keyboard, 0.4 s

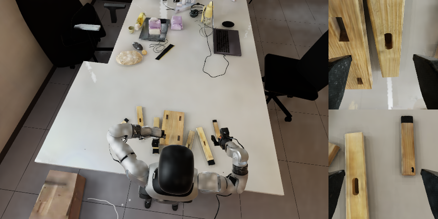R 321 931 397, -9 70 71, 99 1 12, 65. L -16 983 429, 3 93 38, -100 0 7, 51. Camera 1057, 2 86 52, 100 -3 0

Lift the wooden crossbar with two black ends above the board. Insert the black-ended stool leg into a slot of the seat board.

R> a29 f13 s18 k2 q5 l1 x1 L> a58 w2 i1 q1 x1
